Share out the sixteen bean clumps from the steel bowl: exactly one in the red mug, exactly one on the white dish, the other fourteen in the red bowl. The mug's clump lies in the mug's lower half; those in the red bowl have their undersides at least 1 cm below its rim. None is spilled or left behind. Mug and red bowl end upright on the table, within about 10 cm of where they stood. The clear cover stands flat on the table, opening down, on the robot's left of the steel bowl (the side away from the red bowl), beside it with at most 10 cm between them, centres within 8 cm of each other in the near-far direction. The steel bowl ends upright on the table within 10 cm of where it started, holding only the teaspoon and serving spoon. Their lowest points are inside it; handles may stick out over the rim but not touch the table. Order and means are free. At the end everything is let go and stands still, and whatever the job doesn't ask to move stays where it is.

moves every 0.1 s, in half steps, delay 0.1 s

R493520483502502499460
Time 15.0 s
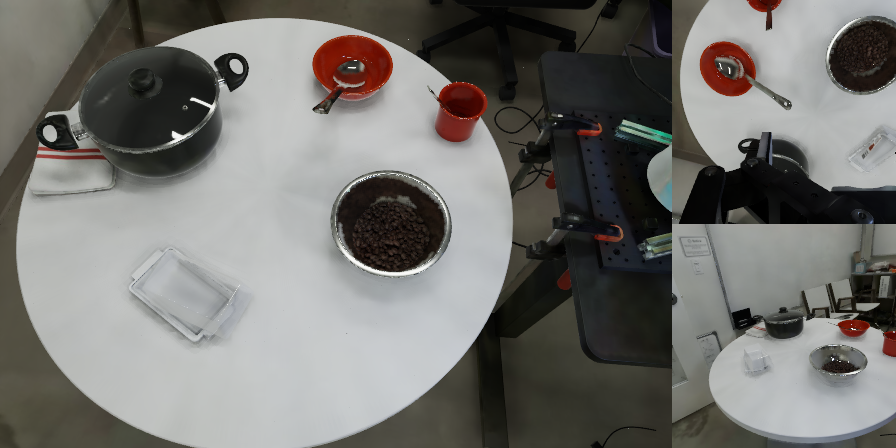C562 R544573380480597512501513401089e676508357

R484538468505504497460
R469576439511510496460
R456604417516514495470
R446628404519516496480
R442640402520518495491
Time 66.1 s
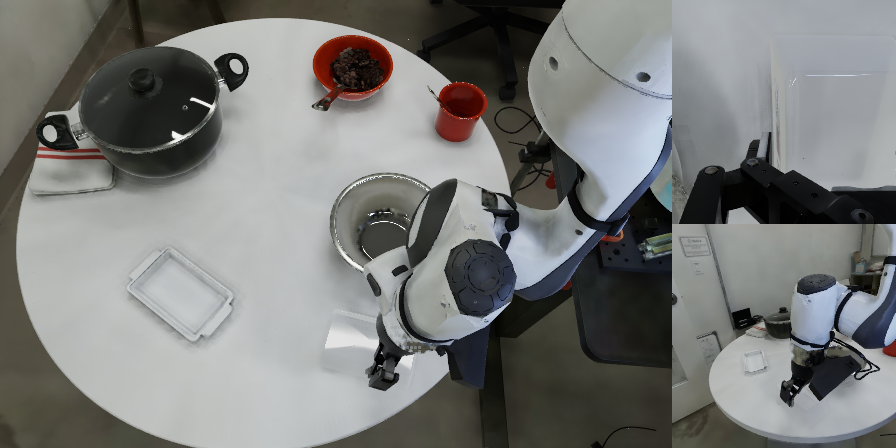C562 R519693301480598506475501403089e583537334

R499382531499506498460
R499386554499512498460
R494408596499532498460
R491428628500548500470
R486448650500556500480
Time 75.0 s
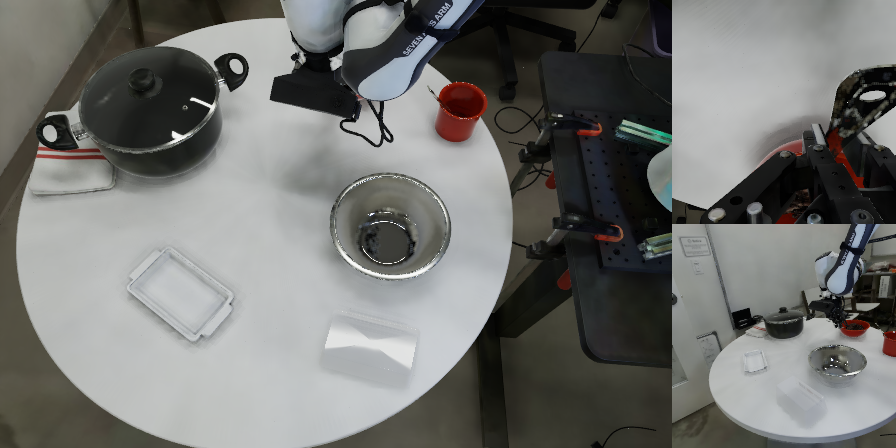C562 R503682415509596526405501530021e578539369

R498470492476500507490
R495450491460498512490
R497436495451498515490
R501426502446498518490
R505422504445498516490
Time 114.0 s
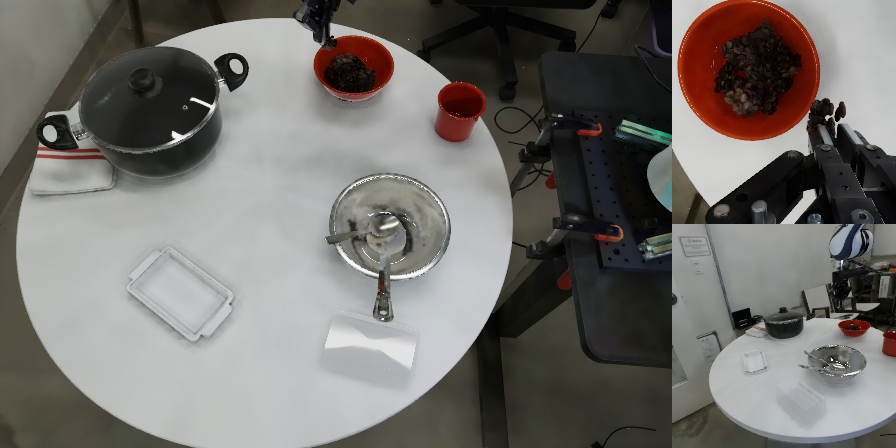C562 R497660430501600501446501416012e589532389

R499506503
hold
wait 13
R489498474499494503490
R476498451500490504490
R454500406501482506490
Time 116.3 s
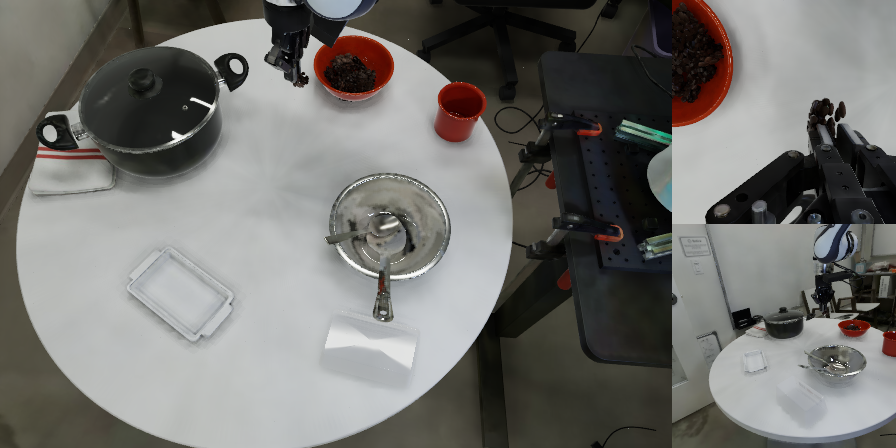C562 R483660405497600501459500409012e585533380

R412522354506466518490
R406526356506460522490
R399528355504456523490
R395530353502454524490
R393534352502452524490
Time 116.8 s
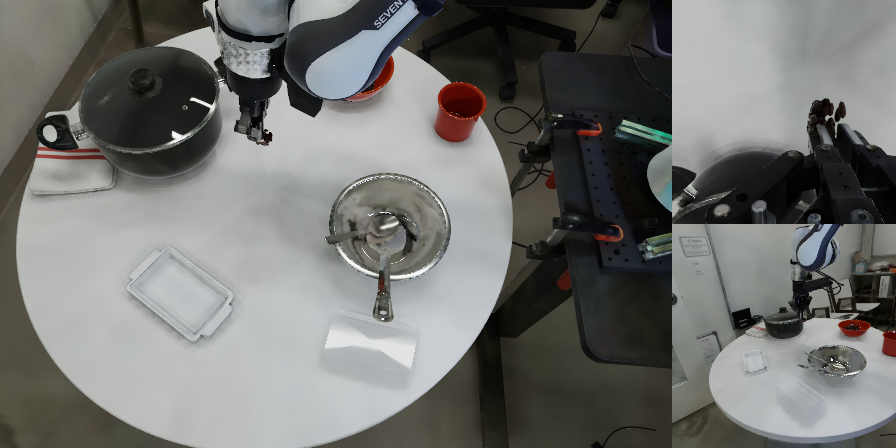C562 R468661371485599502484499401012e579537369

R391538353502452524490
R391546353502458520490
R389554354501464518490
R391566362500472516490
R395576372499478514490
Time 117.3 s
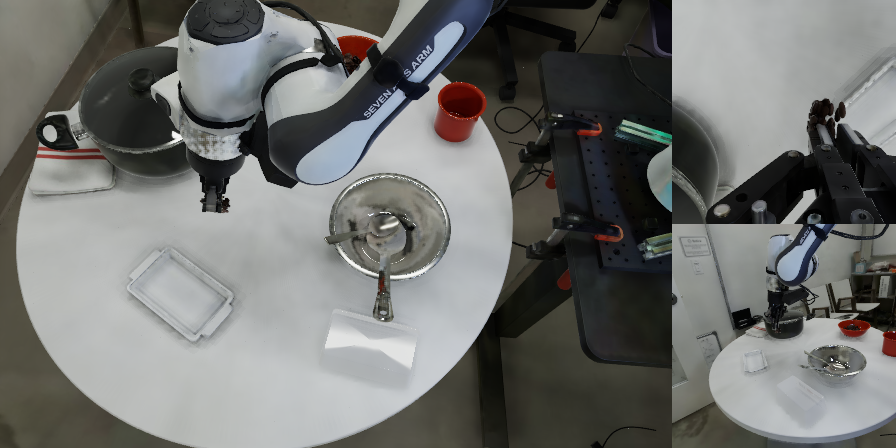C562 R454666342475597498508500400012e572549361

R406580395500482512490
R417580417501486509490
R432578447501490506490
R444576468501492506490
R457576486502494503490
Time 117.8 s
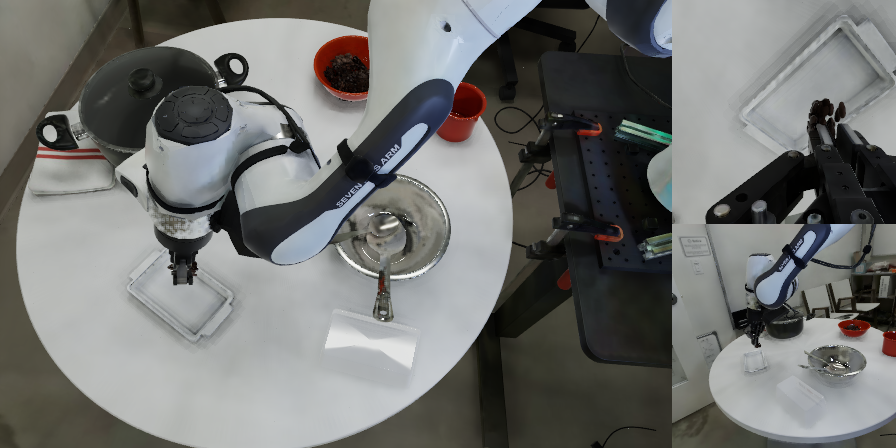C562 R444678324472596495515499401012e566566353

R467578499
R475572505
R479566508
R482548508
R483532507
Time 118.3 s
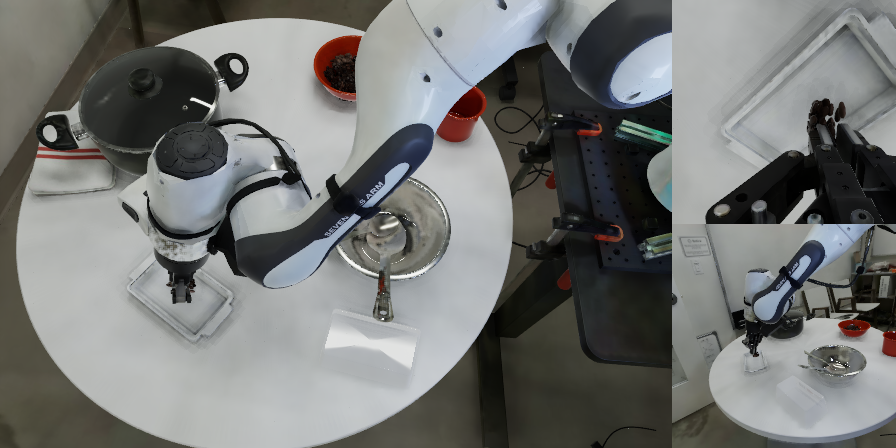C562 R441688323472596494515499401012e564578351

R485518506
R488512507
R491512508
R493512509
R496512505
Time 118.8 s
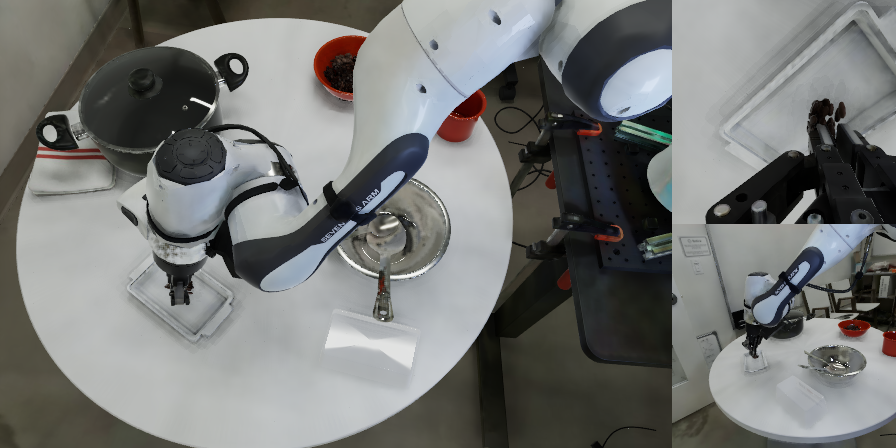C562 R440690323471596495516499401012e564581351

R498508504
hold
hold
hold
hold
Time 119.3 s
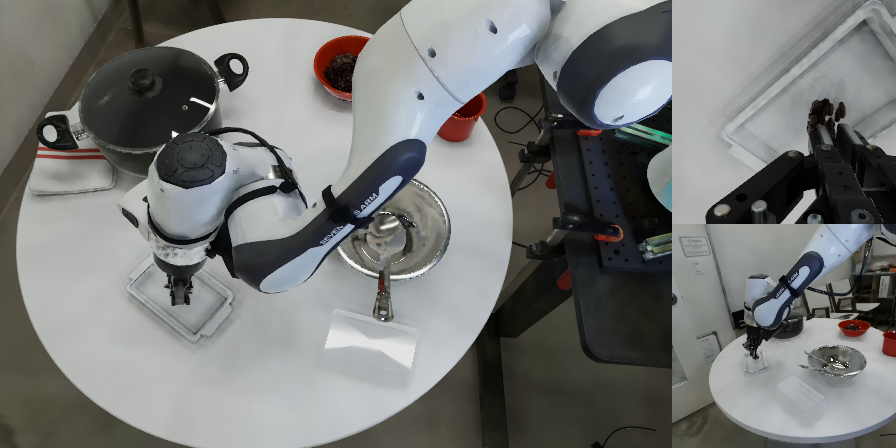C562 R439691323471595495517500401012e564583351

hold
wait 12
R503498501500500500528
R503498501500500500528
R503498501500500500528
R502500499500502500518
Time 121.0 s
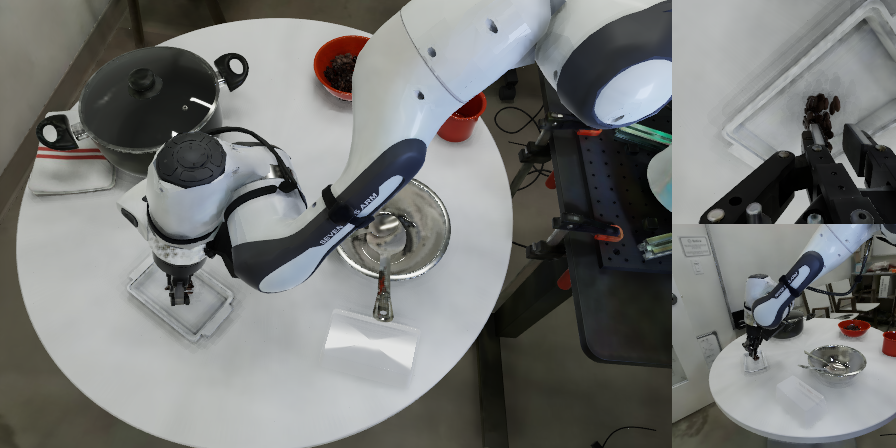C562 R439691324471595495517500401032e564583351

R502500499500502500509
hold
hold
hold
hold
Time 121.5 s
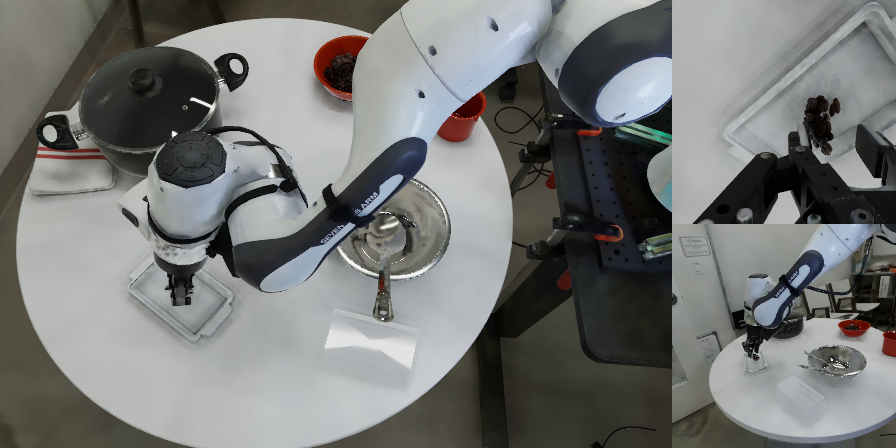C562 R440691324471596495517500401040e564583351

hold
hold
hold
R507472500
R515444503
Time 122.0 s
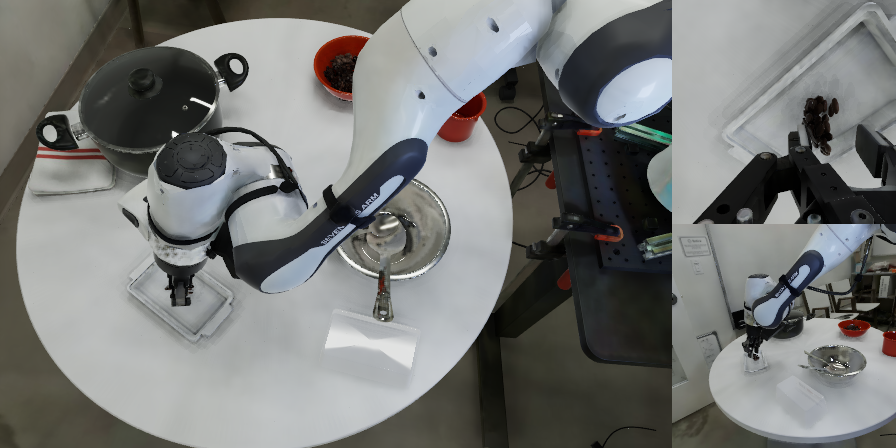C562 R440691323471596496516500401040e564580351

R531416521
R546398538
R567406579500508496500
R585418613499518491500
R598436640497524488500
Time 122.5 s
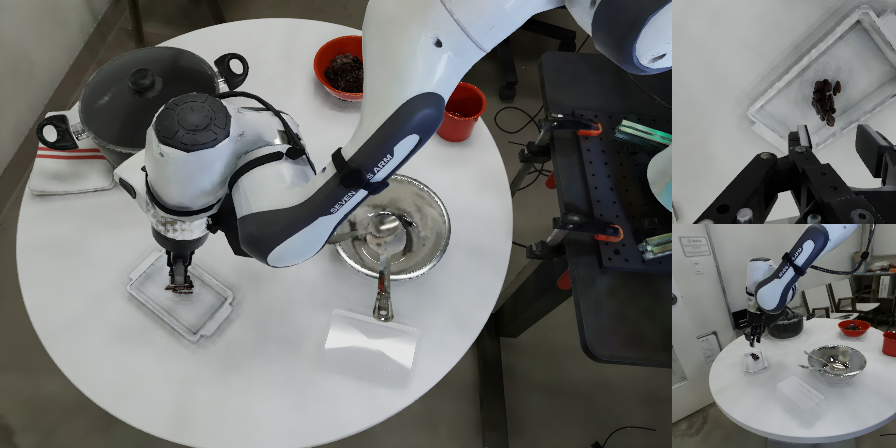C562 R445676332471596498512502401040e567563355

R604446650497526488500
R607456651496524489500
R605460647497522490500
R602466642494528490500
R598470640493532488500
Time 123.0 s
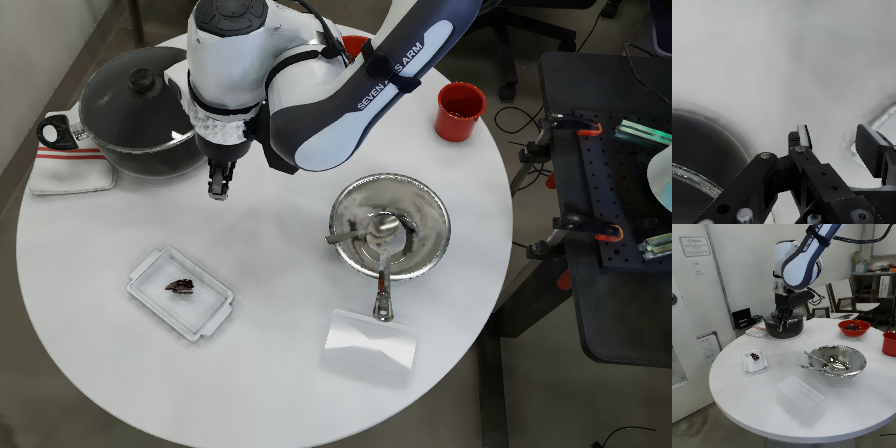C562 R462668365480598504494503400040e574544366

R592476638491534489500
R590480638490534487500
R590484638491538484500
R587486637490540483500
R582488635490542483500
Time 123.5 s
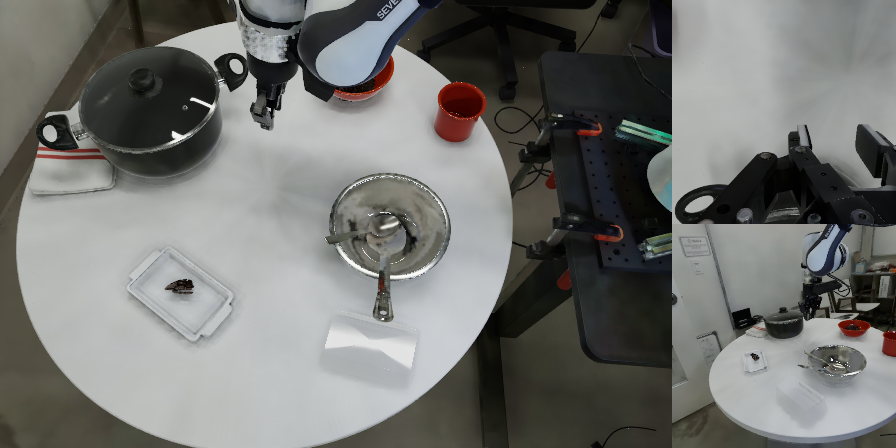C562 R478666393489599505471501404040e581535375

R576490634490540483500
R572494634490530487500
R568496636492520491500
R560500627493510495500
R554502617492504498500
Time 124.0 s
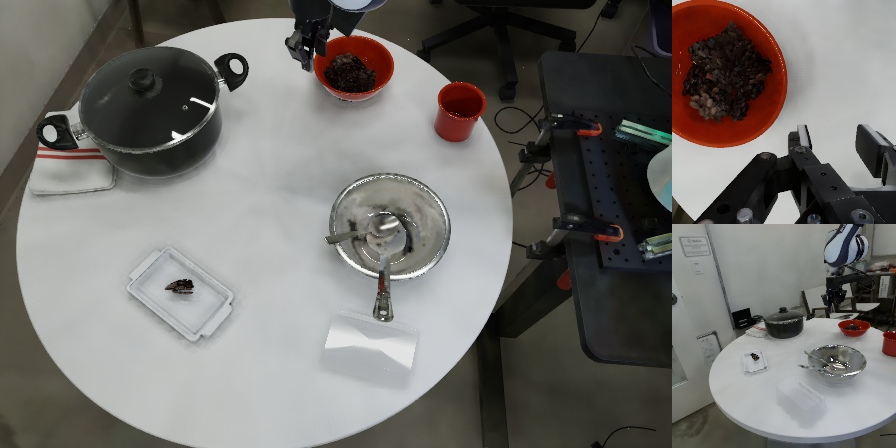C562 R497665426500600504447503415040e587533385

R543502593493500500500
R530502575493496500500
R514500547493494500500
R503500529494492501500
R487500510494492501500
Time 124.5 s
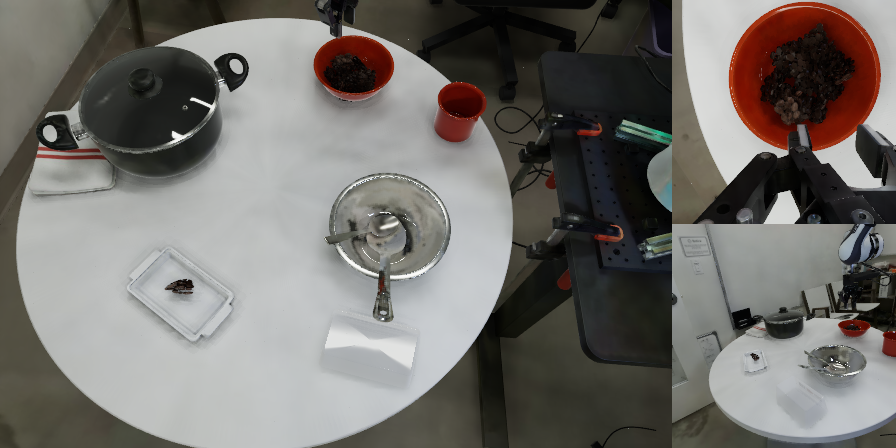C562 R508665444502600503443503418040e590533391

R480500498494490501500
R475500494495490503500
R474500492495490503500
R474500492495490503500
R474500492495490503500
R475498494495492503500
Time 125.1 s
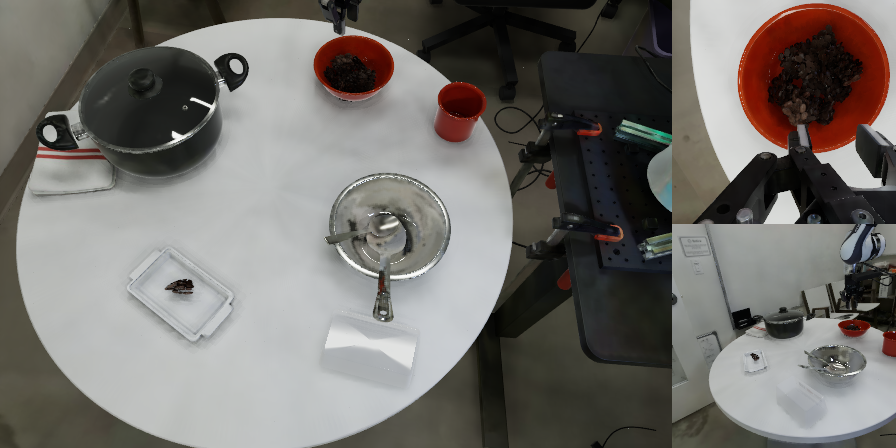C562 R508665444502600502444503417040e591533392

R479500496497494502500
R485504502
R493508504
R496510505
R499508503
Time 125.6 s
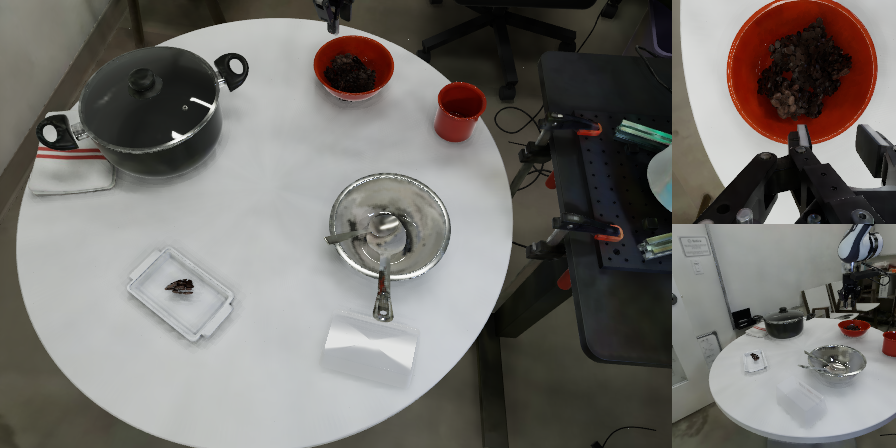C562 R505665443501600500447501415040e590533392

hold
hold
hold
R502496499
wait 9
R510520508
R516544516
R525574527
